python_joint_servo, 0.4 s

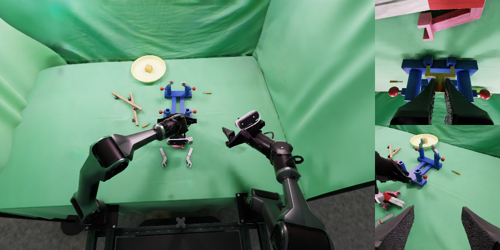R joints -15 56 -22 75 38 -99, 265 -230 175, 72 43 -54, 52 -86 1, 69. L joints -53 121 -88 40 46 101, 369 -15 56, 63 0 -77, 1 100 1, 14. Camera -89 -36 883, 45 -2 -89, -3 -100 1
right.servo_j([-0.269, 0.971, -0.392, 1.312, 0.671, -1.732])
right.gripper.move(0.069)
left.servo_j([-0.920, 2.118, -1.533, 0.691, 0.811, 1.762])
left.gripper.move(0.014)

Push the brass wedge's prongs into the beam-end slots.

right.gripper.move(0.070)
left.servo_j([-0.915, 2.116, -1.533, 0.694, 0.800, 1.756])
left.gripper.move(0.000)
